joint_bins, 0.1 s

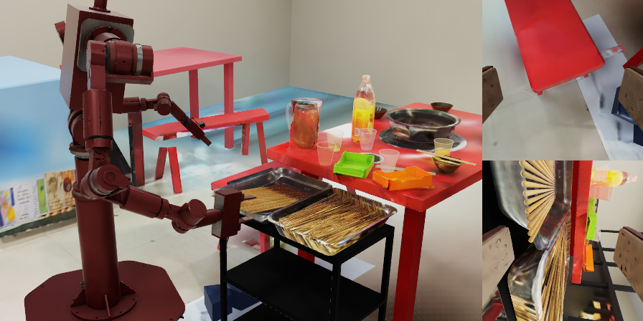R joints 93 -59 -99 -72 -22 -30 -43, 435 -391 92, 92 37 -15, 14 6 99, 64. L joints 63 89 -75 -76 10 51 -18, 569 418 64, 67 3 -74, 0 -100 -4, 74. Base. Camera -231 -1886 851, 37 86 -34, 92 -39 0

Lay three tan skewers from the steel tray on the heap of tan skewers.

132 125 127 135 127 125 126 153 128 128 128 128 128 128 128 255 128 128 128
